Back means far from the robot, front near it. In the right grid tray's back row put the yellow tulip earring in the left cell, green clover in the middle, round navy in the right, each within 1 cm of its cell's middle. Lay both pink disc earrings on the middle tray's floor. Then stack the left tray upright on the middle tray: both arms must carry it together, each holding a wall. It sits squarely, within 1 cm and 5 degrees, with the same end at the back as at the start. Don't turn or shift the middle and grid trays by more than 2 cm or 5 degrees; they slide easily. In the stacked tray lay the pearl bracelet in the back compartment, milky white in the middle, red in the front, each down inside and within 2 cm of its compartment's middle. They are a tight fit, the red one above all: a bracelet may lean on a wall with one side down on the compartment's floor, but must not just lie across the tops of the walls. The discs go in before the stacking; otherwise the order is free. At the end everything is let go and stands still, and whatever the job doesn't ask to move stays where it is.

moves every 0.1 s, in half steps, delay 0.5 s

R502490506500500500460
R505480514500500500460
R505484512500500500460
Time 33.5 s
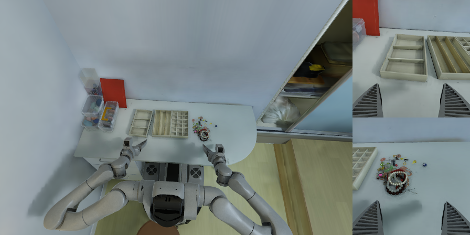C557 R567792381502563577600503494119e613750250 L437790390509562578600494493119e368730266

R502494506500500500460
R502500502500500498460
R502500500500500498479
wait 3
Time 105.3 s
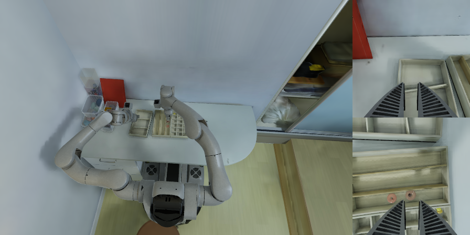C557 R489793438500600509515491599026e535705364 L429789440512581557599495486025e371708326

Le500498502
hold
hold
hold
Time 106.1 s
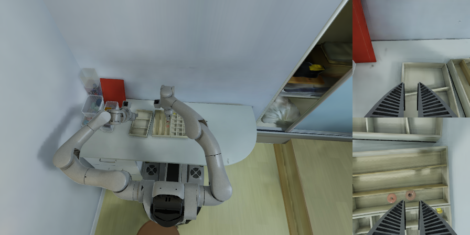C557 R489793438500600509515491599026e535705364 L428786441512580558599495485025e371705326

L518520533492504501500e525468551
L507512546494504502500e536454556
L485496555499500508500e539444550
L472480558503498510500e538446538
L475474546504498508500e527460522
L488478525e513480509
L501488510
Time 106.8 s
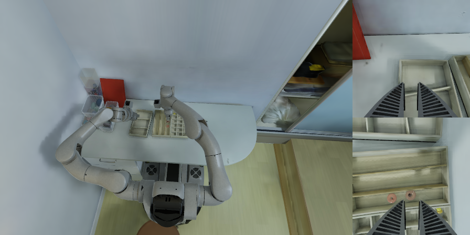C557 R489793438500600509515491599026e535705364 L429793443513584553599495484025e374701332

L502494506
L502498504
L502498504
L502498504
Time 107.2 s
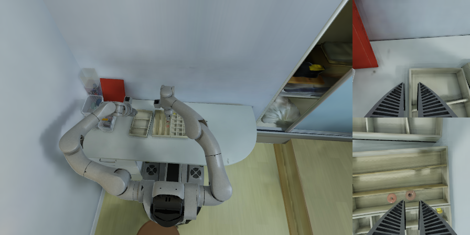C557 R489793438500600509515491599026e535705364 L424793451508585552599500485025e380693338

hold
hold
hold
hold
R494502496e498500500
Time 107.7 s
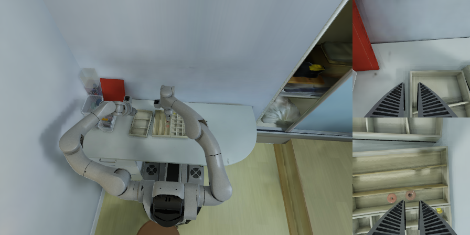C557 R489793438500600509515491599026e535705364 L424792452507585553599501485025e381693338

R479504491500496504500e500492498
R459506483499490508500e504482498
R442504474499486512500e508472494
R428504464501484516500e511462491
R417502453501486520500e515454491
R412496445499488522500e515452487
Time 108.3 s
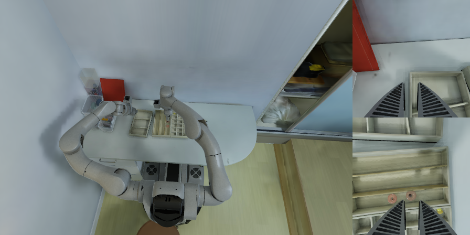C557 R488793437499600509514491599026e535704364 L424791452507584553599500485025e381693339

R410494438500492524500e513450485
R414492437500496524500e515448483
R424488439498502524500e515448481
R432486444497506522500e515450479
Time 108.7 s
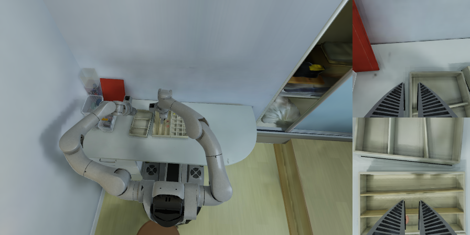C557 R475795430488599507506494600026e537699363 L424791452507584553599500485025e381693339

R445484451499510520500e515454479
R457484461499512518500e515458481
R472486474501514514500e513466483
R483488485501512510500e509474485
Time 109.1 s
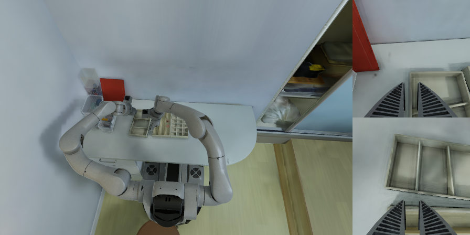C557 R456795416470595504503497600026e539690360 L424791452507584553599500485025e381693339

R491492491500506506500e505484492
R498494502e502494496
R502496504
R502498504
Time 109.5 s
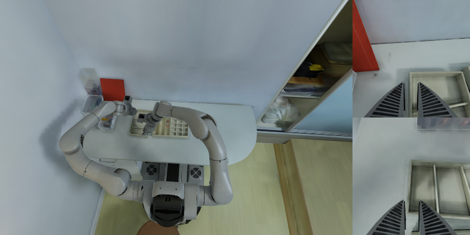C557 R444793405458590505510500599026e541682357 L424791452507584553599500485025e381693339

R502498504
R500498506
R500498506
R500498504
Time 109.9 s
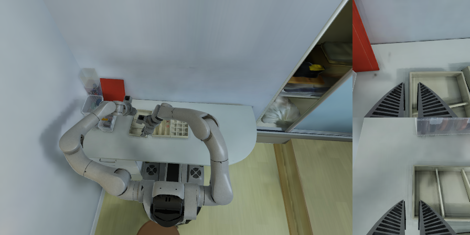C557 R442792403455589506514500599026e542679355 L424791452507584553599500485025e381693339

hold
hold
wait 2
R500512502 L500512498
R498524504 L498524498
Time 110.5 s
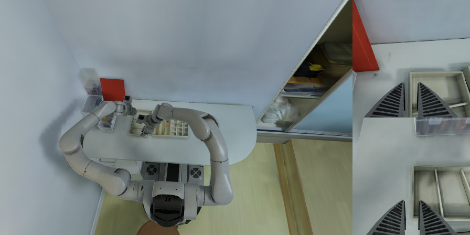C557 R442792404454589507514500599026e543679355 L424791452507584553599500485025e381693339

R498522500 L498522498
R498524498 L498522498
R500530498e507530518 L500528498
R500534498e509534521 L500532498
R502532494 L500530498
R502522496 L498522498
R500510496 L498512498
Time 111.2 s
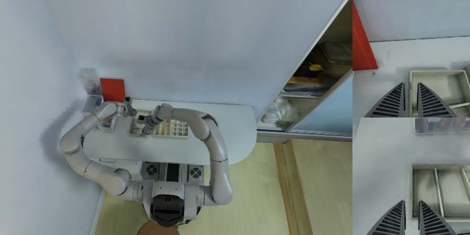C557 R442794405454589507515500599026e542681356 L424794452508584553599500485025e380694339

R500504498 L498504498e504492502
R500504498500498498494 L498502498500500500494e504492502
R500504498500498498494 L502488506502500500494
R502504496500500498488 L504492504500500500488
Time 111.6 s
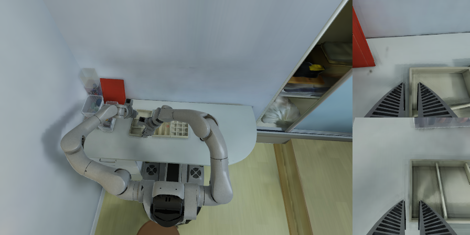C557 R442800405454589507515500599026e543685359 L424800452508584553599500485025e381695340

R502502496500500500489 L502496502500500500490
R500500498500500500492e506506504 L498500500500500502492
R498498500500500500495 L498500498500500502495
R502500502500500500495 L498500498500500500495
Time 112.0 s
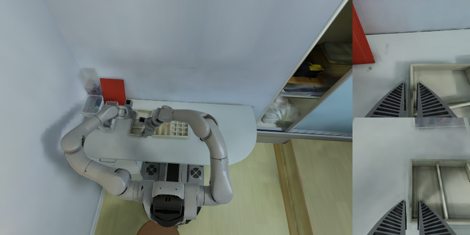C557 R442800405454589507515500599021e543686359 L424801452507585553599500486021e381695340

L498500500500500500495
hold
R500488502500500500504 L500488500500500500504
R500476500 L500476500
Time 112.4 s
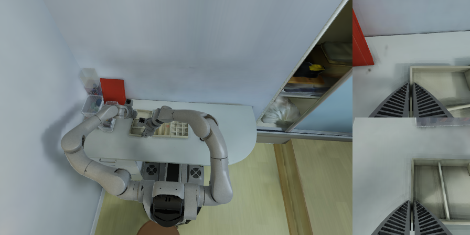C557 R442801404455589507514500599005e544686359 L424800452508585553599500486005e381694340

R500468500 L500470500
R498466502 L500468500
R498466500 L500468500
R498466500 L500466500
R498466500e510494497 L500466500
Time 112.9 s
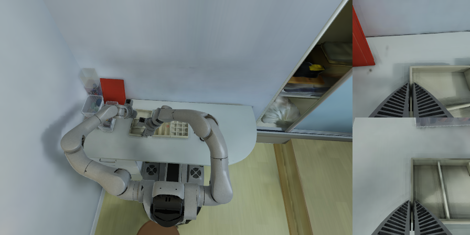C557 R442800404455589507514500599005e544686359 L424799452507585553599500486005e381694340

R498478500e510502501 L500478500
R500492502 L500492500
hold
hold
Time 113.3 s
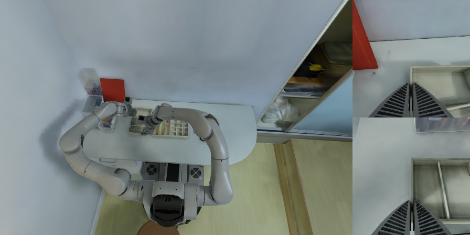C557 R442794404455589507514500599005e544683358 L424794452507585553599500486005e381692339

hold
R512498501 L512498499
R524498500 L522498499
R530500502500498500500 L528498500
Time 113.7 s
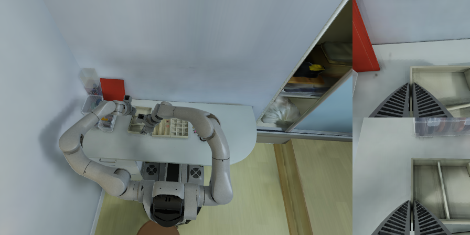C557 R442790404455589506514500599005e545683358 L424790452507585553599500486005e381691338

R532500502 L530500500500498500500
R532500502 L530502500
R532498502500498500500 L530500500500498500500
R526498502 L524500498
R526498500 L524502498
R528500500500498500500 L526502498500498500500
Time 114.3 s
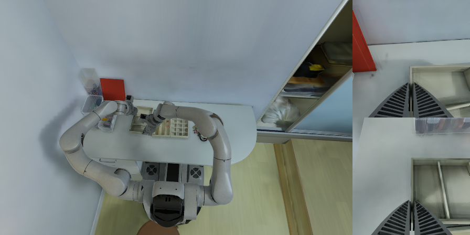C557 R446790404455589506513500599005e549682358 L427790452507585553599501486005e382690340

R532500502 L528502500
R532498502500498500500 L530502500
R532498500 L530502498500498500500
R530498500500498500500 L528502498
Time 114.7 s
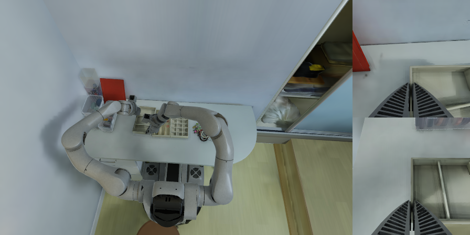C557 R452790404455589505512500599005e553681357 L432790451506585553599501487005e385689342

R524498500 L522502501
R524498500500498500500 L522502501500498500500e519482509
R528500500 L526504498e523478511
R530498502500498502500 L530494502502498500500
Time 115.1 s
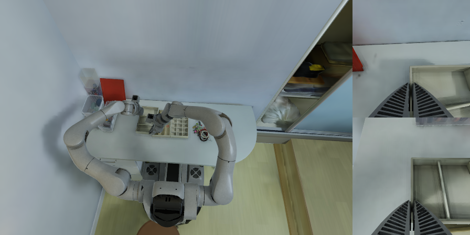C557 R458790404455589505511500599005e558680356 L438790451505585553599501489005e387688344

R532498502 L532496500
R530498500500498500500 L530498500
R530498500 L530500498500498500500
R524498500 L522502499e525480508
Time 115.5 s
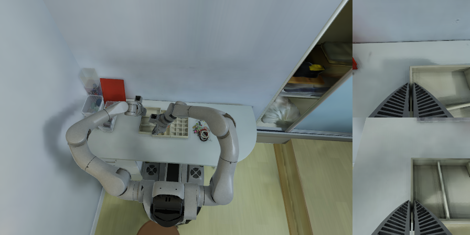C557 R463791404455589504510500600005e562679355 L442791451504585552600501490005e389686346

R524498500500498500500 L524504498500498498500e527478508
R528498502 L528494502
R532498500500498500500 L532496500502498500500
R532498500 L530498500
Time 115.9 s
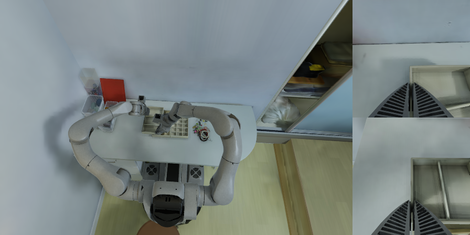C557 R469790404454589504508500600005e566678354 L447790451504585553600501491005e393684348

R530498500500498502500 L530502498e533480510
R530500500 L528502498500498500500e535478510
R522498501 L524496502
R522500501500498500500 L522502501
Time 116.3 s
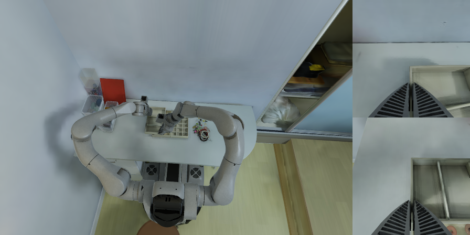C557 R474790404455589503507500600005e570678352 L452790451503585553600501493005e397680349

R524504500 L522506499500498500500
R526506498 L524510496e529488510
R520504499 L520508497e528486506
R508504499 L510504501
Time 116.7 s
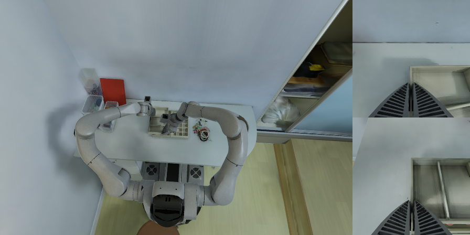C557 R480791404454589503506500600005e575678351 L457790450503585553600501494005e403678351

R504508500 L506508502
R502508500 L502510500
R502508500 L502510500
R500506500 L502506500
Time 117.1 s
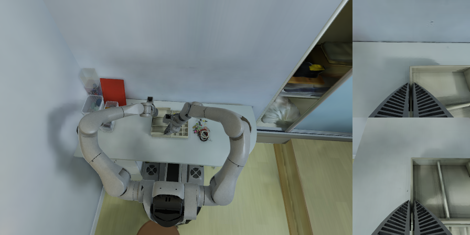C557 R484792404454589502505500600005e577678350 L461791450502585553600501495005e406677353

R500504500 L502506500e508496501
R502502500500498500520 L502504500500498498520e508494499
R502502500500498500520 L502500500500498498520
R500502498498500500513 L504500502500500500512
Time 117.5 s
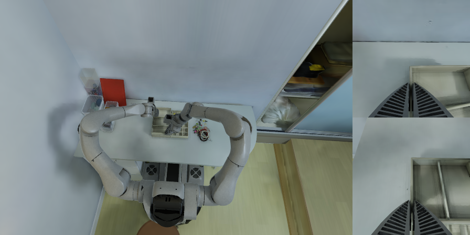C557 R485792404454589502505500600005e578678350 L462792450502584554600501495005e408676353

hold
hold
hold
hold
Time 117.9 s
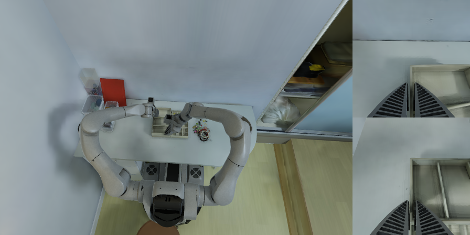C557 R485793405454589503504499600016e578679350 L462793450502585553600501496017e409675354

R500488498 L498488500
R500476500 L498476500
R500468502 L498468500
R498464504 L498466500
